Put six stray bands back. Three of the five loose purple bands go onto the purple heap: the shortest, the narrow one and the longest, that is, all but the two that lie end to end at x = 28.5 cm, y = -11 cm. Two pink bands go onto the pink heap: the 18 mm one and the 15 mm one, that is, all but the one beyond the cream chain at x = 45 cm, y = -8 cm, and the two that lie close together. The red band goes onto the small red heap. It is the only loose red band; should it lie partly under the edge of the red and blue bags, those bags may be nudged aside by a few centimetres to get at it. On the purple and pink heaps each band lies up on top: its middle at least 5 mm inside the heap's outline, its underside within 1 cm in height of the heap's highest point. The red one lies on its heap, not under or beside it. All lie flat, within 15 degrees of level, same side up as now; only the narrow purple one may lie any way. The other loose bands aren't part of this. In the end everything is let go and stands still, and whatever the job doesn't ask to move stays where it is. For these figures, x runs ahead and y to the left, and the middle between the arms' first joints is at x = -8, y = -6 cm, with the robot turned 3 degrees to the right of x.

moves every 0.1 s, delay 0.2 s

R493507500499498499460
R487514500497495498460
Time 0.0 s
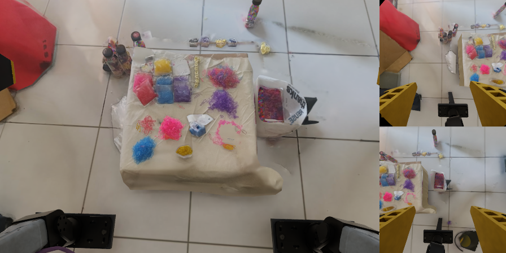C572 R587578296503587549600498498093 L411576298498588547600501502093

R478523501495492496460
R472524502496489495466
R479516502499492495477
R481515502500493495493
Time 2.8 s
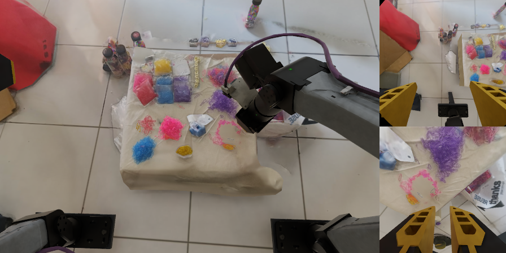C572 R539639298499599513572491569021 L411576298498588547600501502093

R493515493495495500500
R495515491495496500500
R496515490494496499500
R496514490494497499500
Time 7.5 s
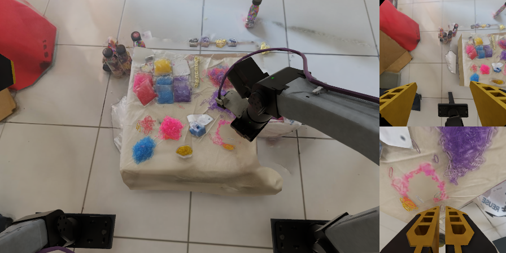C572 R538647294500600505568496574006 L411576298498588547600501502093

R500487505505501502495
R500492504503501501495
R501498502
R502501501
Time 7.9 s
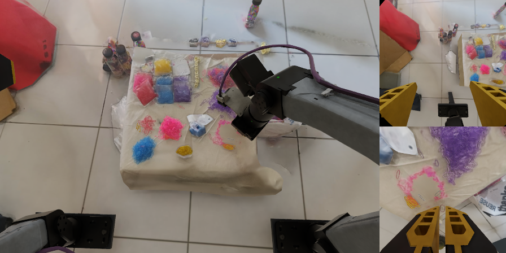C572 R537644295498600509568495573006 L411576298498588547600501502093

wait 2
R496493500
R491485501501501500495
R484473502501503501495
R478462501501503501495
R471457499501504501495
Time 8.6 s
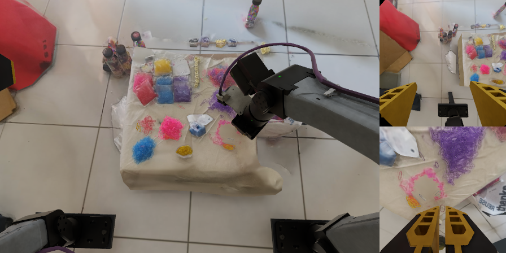C572 R536642296497599510568495573006 L411576298498588547600501502093

R469457495500504501495
R465468493499505500495
R463481492497506499495
R467494493496506497495
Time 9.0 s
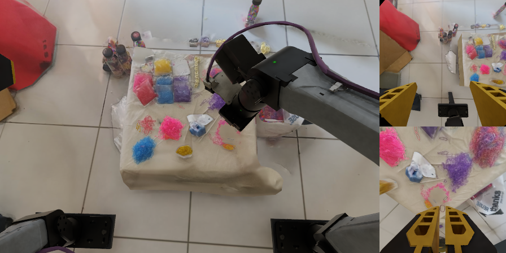C572 R524628298492598516570494572006 L411576298498588547600501502093

R467505494495506496495
R465508495496506496495
R466506497498506497495
R463505498499506498495
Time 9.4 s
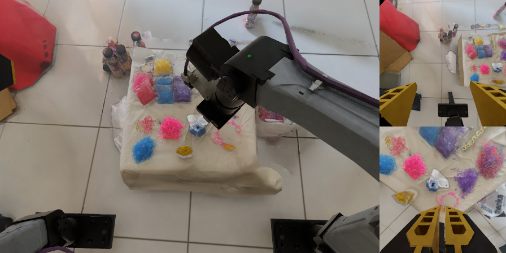C572 R511625297491599514572497570006 L411576298498588547600501502093

R463505499499506497495
R472506501499505496495
R472508500499505496495
R473509499499506496495
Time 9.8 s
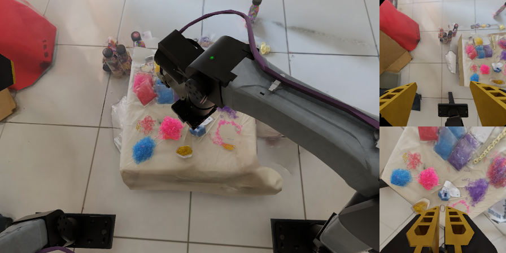C572 R497624297488598515573498568006 L411576298498588547600501502093

R468508500500505496495
R466509498500505496495
R468513498500505496495
R470517498500505495495
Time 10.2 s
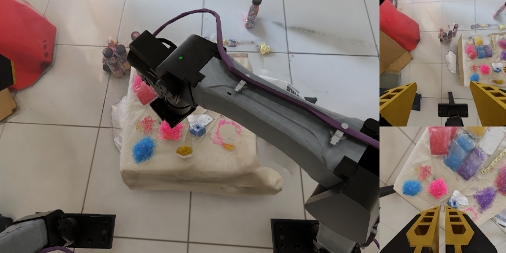C572 R486624298487598516575499566006 L411576298498588547600501502093

R472527499500505495495
R473536499500506495495
R477540498500505495495
R479540500501505497495
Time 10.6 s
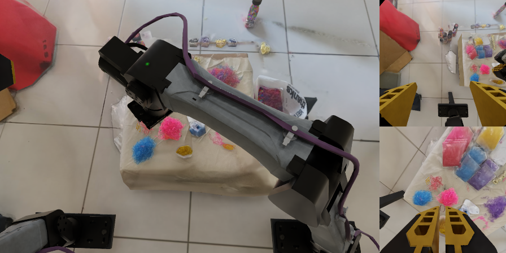C572 R475628297486598517577500564006 L411576298498588547600501502093

R481536502502505498495
R481531504503504500495
R482529505504504500495
R482526505504503500495
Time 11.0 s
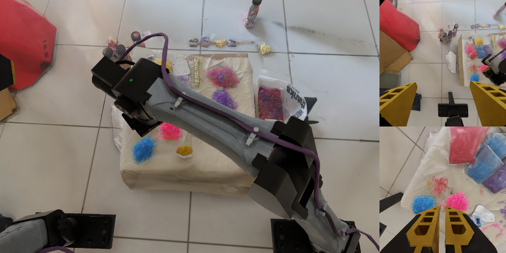C572 R471638295490598515579499561006 L411576298498588547600501502093

R484524505504503500495
R487520505503502500495
R490517505503502499495
R492517504503501499495
